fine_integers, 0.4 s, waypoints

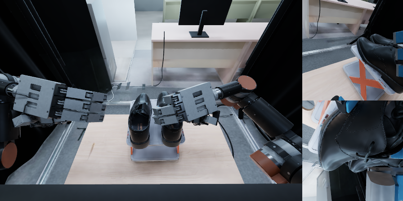R 462 -91 244, 60 29 -75, -2 -92 -38, 29, tips -99 -52 144, -124 -147 145, -91 -156 141, -23 -92 54. L 426 261 305, 61 -22 -76, 9 -93 35, 104, tips -102 47 144, -135 171 142, -105 186 141, -73 197 139. Base. Head 0 46. Camera 127 -2 675, 70 1 -72, 0 -100 -1
46219,-9107,24426,-26318,2031,-8652,2942,-9913,-5210,14352,-12414,-14723,14491,-9129,-15583,14135,-2254,-9246,5408,42588,26146,30542,26718,2893,8925,10443,-10223,4713,14415,-13481,17111,14194,-10517,18615,14091,-7336,19690,13924,0,0,0,-2,8016

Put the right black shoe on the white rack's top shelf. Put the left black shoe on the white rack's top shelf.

46209,-9089,24126,-26319,2034,-8653,0,-9896,-5178,14369,-12473,-14806,14492,-9198,-15689,14149,-2254,-9264,5533,42583,26111,30568,26704,2836,8958,10894,-10228,4803,14385,-13455,17072,14203,-10494,18576,14098,-7312,19647,13928,0,0,11,0,8004
